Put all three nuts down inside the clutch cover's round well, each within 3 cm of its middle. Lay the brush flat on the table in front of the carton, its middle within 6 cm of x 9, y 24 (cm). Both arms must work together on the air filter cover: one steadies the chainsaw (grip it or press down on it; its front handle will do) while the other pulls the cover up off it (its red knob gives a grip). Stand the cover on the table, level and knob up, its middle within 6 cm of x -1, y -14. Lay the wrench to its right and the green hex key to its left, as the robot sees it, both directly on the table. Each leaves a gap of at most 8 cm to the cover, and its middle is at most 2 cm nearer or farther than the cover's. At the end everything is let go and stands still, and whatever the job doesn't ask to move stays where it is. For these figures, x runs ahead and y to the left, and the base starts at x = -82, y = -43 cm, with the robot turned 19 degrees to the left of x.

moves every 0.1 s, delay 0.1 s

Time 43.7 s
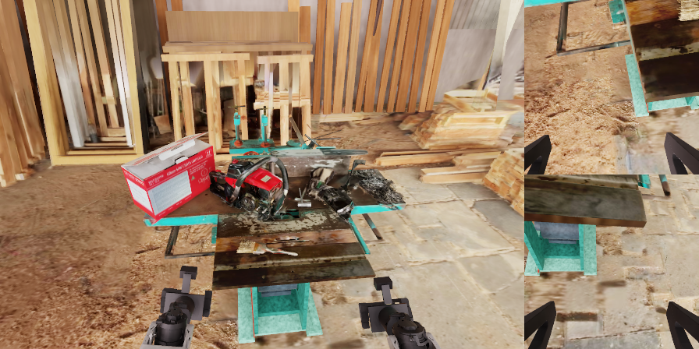C534 R587688362509564576599485502089e579653212 L446680367493560579599513499089e452653215 E500533

R503500499e500497499 L498498500e499497500
R502500499e501498500 L498499500e499498500
R502500499e501498500 L497499500e499498500
R503499500
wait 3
R499493498500496498471 L506499493499505501474
R497487495499492496471 L513499486497510502474
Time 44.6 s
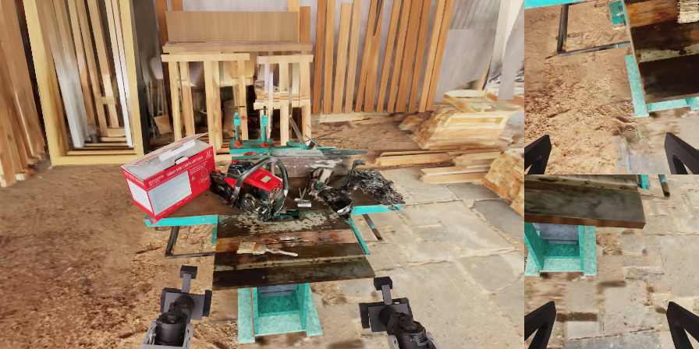C533 R587696360508564576599485502077e582661210 L447689366496561579599512496077e448661213 E500533

R498476492499486492484 L520499472495517505487
R500470489498482489500 L523498464494522506500
R501465487498478486500 L525498459494526507500
R501461487498476485500e575475501 L525499457493527508500
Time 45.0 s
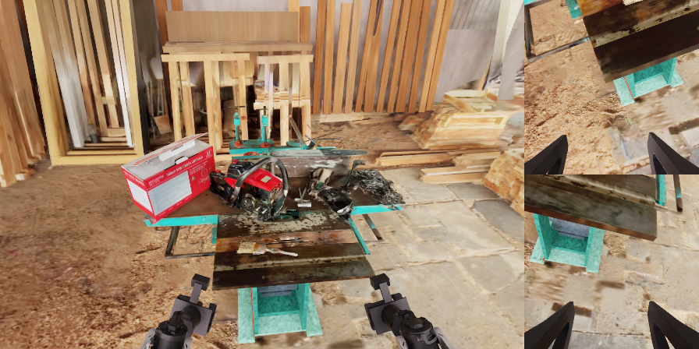C533 R584687357499566576594475523059e596658208 L459689354515567573593515467063e434658207 E500533

R498458485498474484500e581468505 L528498455493529509500e434475489
R496454483497471483500e586460510 L532497452492531508500e434472496
R496450481497469482500e590452515 L533496450492532508500e435469503
R495447480496467481500e593443520 L533496448492533509500e437466510
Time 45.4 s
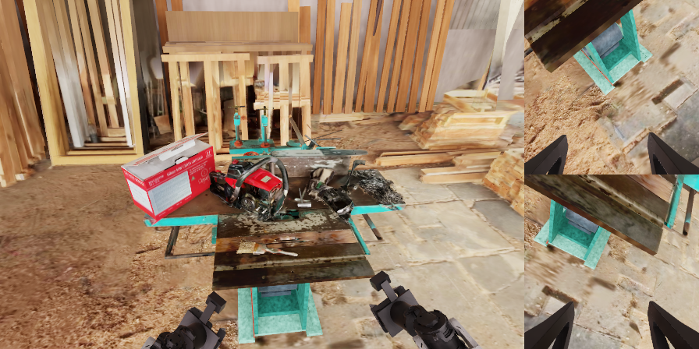C533 R582678352489569572582465546059e616650209 L470688338532574559576517437063e415651205 E500533

R495442479497464479500e594434527 L535496448492534509500e441466518
R494438478496462478500e593426531 L536495448492535509500e447466525
R493436475496459476500e591419535 L534493451493534509500e455468531
R493434473496457475500e587413538 L531492455494533509500e465473535
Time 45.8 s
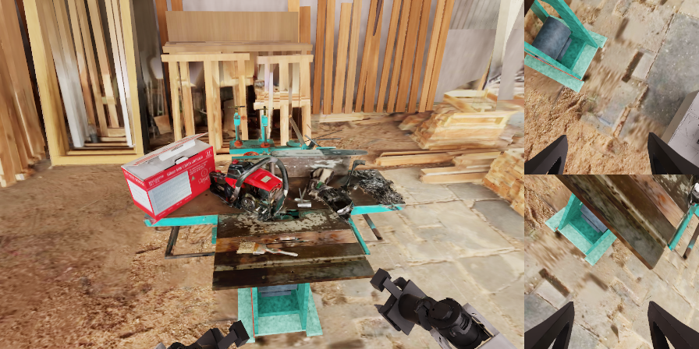C533 R579667349480572566562457565059e634638214 L485689317545583532541513410063e399642212 E500533

R494431471496456474500e581408540 L527491463495529507500
R495430470495455473500e574407542 L525491470496526506500
R497430470495456473500e564410541 L527492471496525506500
R499431471496457473500e554415539 L529492469496526505500
